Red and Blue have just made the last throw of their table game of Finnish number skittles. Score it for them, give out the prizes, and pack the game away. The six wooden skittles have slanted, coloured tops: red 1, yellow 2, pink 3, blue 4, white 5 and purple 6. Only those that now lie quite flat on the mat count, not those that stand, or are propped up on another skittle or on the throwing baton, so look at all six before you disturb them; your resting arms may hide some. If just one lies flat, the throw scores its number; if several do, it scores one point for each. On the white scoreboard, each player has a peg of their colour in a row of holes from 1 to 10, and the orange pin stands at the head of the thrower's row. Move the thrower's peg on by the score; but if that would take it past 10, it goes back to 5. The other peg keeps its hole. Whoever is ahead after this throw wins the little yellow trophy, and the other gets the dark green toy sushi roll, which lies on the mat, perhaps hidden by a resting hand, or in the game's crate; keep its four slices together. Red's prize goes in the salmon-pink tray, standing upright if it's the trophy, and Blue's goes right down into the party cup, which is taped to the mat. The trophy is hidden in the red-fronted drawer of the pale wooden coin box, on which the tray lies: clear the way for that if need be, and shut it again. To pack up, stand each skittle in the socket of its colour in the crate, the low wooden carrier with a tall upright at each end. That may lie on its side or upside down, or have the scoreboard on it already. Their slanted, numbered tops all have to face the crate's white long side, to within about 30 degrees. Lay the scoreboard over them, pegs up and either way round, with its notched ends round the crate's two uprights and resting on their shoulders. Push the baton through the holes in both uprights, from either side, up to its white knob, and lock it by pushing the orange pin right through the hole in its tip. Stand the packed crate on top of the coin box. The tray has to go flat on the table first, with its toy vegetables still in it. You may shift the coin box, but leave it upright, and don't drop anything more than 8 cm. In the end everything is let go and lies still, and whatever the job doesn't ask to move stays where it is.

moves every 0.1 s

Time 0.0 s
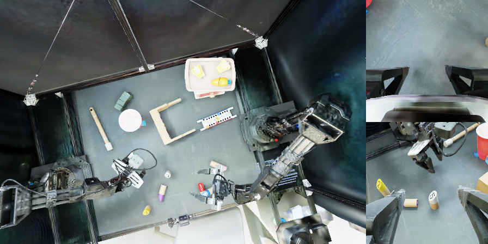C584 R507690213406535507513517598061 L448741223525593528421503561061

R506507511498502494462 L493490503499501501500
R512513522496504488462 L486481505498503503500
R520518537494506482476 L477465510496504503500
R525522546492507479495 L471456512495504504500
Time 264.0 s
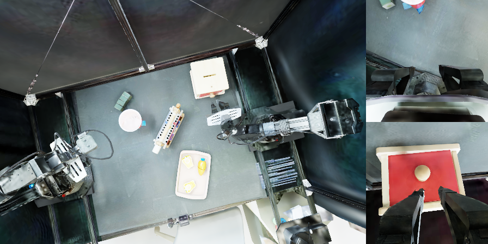C584 R535726297474572564405491471015 L410688237508599506438500579040

R503503505502499497500
R503502504502500498500
R504502504
R504502504502500498500
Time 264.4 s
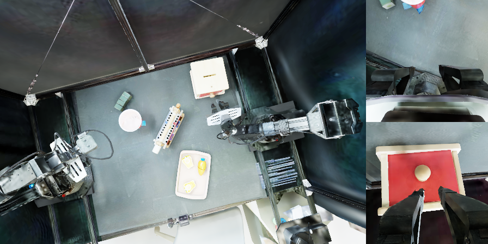C584 R535726297474572565405492470015 L410688237508599506438500579040

R503502503
R502501502
hold
hold
hold
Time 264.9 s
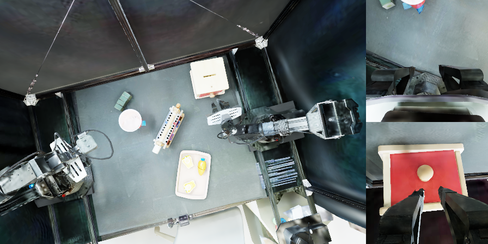C584 R536727298475571565405493470015 L410688237508599506438500579040

R499507507501502498531
R497514515501504497531
R495519520501505497519
R492519521501504498500
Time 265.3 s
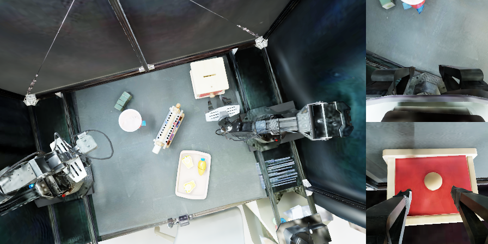C584 R536732303481571568403498475045 L410688237508599506438500579040

R490516517501502498500
R490513515501501499500
R491507508
R493502503
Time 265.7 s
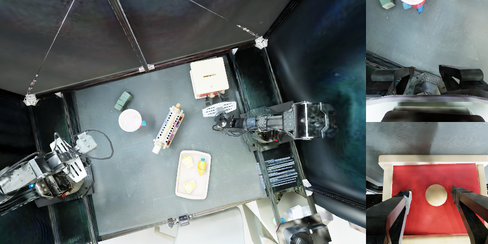C584 R535737308485571569403501477045 L410688237508599506438500579040

R494499500
R494498499
R494497499
R495497499
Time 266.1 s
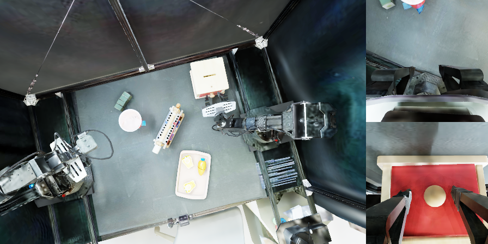C584 R535737308484571569403501477045 L410688237508599506438500579040

R496497499
R497498500
R498498500
R498499500
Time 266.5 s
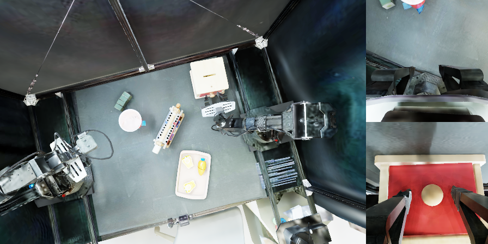C584 R534737308484571569403500477045 L410688237508599506438500579040

hold
hold
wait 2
R500499500500500500460
R500500500500500500460
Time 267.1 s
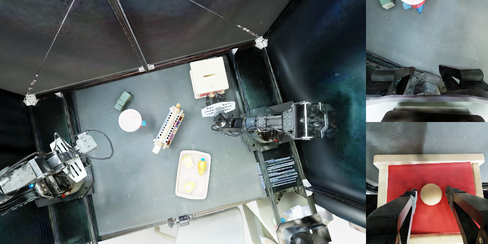C584 R533736308483571569403499477027 L410688237508599506438500579040

R500500500500500500468
R500500500500500500478
R500500500500500500478
R500500500500500500478
R503501490
R506502480
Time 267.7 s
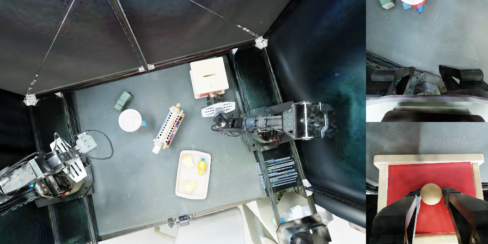C584 R534736306483571569403499477023 L410688237508599506438500579040

R508502471
R510503467
R511503466
R512503466
